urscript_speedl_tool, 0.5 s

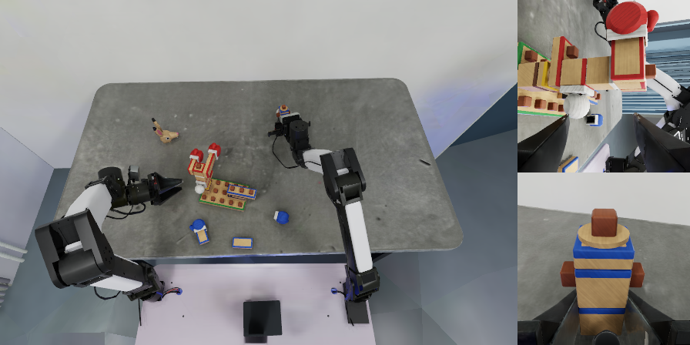R 98 879 722, -26 29 92, 96 0 28, 31. L -241 774 375, 89 26 36, 29 -96 -1, 53. Camera 918, 0 88 48, 100 0 0

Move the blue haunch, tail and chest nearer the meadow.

speedl(in_tool([0.017, -0.027, -0.081, 0.10, 0.00, -0.03]), a=5) # right
rq_move(255) # right
speedl(in_tool([-0.059, 0.014, 0.032, 0.11, -0.36, 0.45]), a=5) # left
rq_move(100) # left
